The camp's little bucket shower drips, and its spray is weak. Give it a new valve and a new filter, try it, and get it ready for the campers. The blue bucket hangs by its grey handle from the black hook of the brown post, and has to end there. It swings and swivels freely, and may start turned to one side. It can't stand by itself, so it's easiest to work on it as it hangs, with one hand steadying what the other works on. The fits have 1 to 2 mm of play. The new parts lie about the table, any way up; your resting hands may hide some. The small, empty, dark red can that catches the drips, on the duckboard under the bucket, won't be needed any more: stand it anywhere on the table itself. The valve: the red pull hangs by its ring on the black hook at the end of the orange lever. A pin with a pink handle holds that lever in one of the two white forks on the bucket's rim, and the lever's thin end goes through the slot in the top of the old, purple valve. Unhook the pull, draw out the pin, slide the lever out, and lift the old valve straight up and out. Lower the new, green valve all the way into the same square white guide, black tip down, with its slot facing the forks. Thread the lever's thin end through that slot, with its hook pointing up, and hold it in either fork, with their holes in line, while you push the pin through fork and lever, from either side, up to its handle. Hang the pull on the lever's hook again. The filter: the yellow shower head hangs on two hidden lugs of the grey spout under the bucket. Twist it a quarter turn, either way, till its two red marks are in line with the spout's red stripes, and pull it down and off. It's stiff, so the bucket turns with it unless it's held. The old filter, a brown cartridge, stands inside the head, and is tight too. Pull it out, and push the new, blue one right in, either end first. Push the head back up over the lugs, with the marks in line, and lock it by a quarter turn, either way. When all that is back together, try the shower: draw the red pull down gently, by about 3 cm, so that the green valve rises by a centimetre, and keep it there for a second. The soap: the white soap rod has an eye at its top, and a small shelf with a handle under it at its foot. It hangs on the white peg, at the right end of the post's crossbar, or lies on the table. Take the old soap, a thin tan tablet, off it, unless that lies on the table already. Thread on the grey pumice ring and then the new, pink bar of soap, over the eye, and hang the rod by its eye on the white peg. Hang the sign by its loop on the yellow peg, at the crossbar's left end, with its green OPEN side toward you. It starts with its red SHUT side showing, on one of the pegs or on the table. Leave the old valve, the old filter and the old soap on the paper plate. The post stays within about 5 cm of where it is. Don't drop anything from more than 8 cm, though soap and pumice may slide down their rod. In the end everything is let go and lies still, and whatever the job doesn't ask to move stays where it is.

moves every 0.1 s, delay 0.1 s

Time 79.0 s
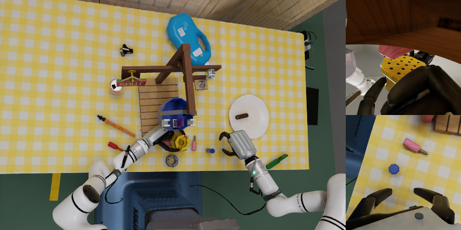C575 R613740239463592489473500596035e665644204 L567733242591484463540515591058e483674203

R491499489498499505500
R493499491498500504500
R493499493499500504500
R494499494499499503500
R495499494499499503500
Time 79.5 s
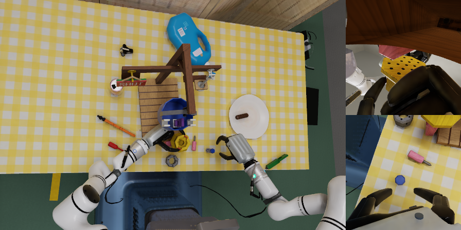C575 R609739234455589487472500596035e667646202 L567733242591484463540515591058e483674203

R495499494499500503500
R496500495499500503500
R497499497
hold
hold
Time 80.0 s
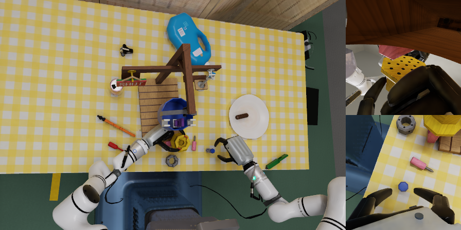C575 R607739232452587486472500596035e668647201 L567733242591484463540515591058e483674203

hold
R499507499
R497513499
R496514498
R498507500
R498505501
